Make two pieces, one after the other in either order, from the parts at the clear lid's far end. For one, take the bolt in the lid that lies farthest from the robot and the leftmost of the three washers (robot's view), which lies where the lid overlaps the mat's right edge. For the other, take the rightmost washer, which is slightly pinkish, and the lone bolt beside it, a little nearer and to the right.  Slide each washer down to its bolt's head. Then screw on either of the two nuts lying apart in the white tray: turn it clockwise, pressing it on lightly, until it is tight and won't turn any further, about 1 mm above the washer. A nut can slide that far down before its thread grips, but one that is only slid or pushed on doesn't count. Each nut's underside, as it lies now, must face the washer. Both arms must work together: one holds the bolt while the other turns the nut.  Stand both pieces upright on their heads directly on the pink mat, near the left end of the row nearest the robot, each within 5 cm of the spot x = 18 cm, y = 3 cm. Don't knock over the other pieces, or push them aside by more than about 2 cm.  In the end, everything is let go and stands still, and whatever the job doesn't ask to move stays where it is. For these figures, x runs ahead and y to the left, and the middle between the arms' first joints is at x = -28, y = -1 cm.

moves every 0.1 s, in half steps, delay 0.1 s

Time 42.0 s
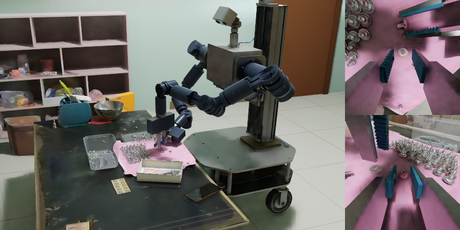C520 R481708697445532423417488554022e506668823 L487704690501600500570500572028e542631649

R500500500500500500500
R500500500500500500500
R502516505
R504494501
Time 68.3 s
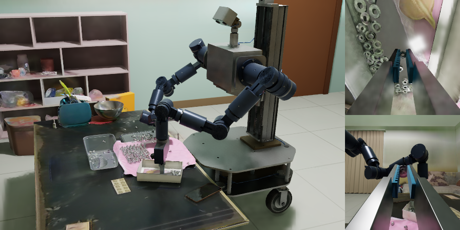C520 R499658691528453416405500469012e486648805 L490712626500600500515500599009e556655626

hold
L500488500
L500476500
L500474500
L500472500
L500482500
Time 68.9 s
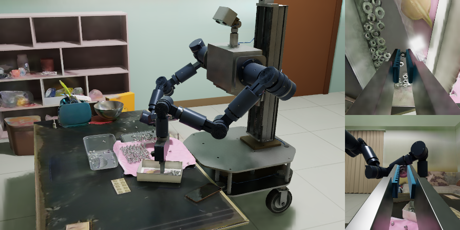C520 R499658691528453416405500469012e486648805 L491707626500600499514501599009e555654626

L498482499
L500474500
L500472500
L500474500
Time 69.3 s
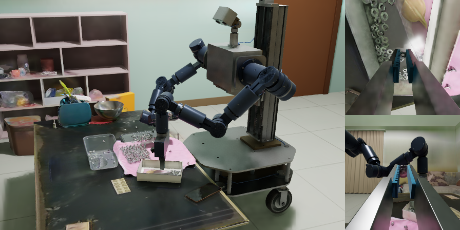C520 R499658691528453416405500469012e486648805 L491703626500600499514501599009e554652626

L499482502
L499494502e498496489
Le499498487
hold
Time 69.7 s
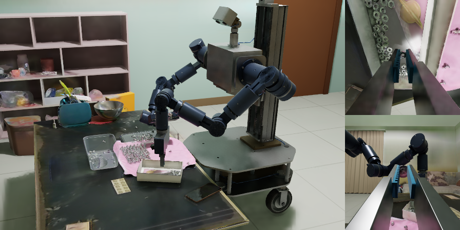C520 R499658691528453416405500469012e486648805 L491700627501600500514500599009e553651626

hold
hold
L497500501502498501491e500500496
L488498508506494507491e503502491
L477496517512490513491e507506481
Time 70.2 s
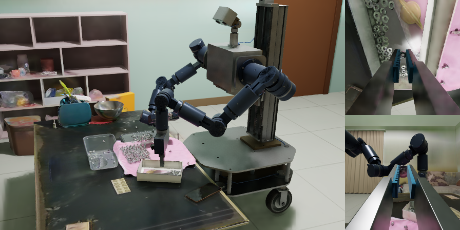C520 R499658691528453416405500469012e486648805 L490699627499600501513499599009e553651624

L467490526517484517491e510508474
L463484537525480520491e514510467
L463476548530478522491e521514461
L468466557535478521491e524514458
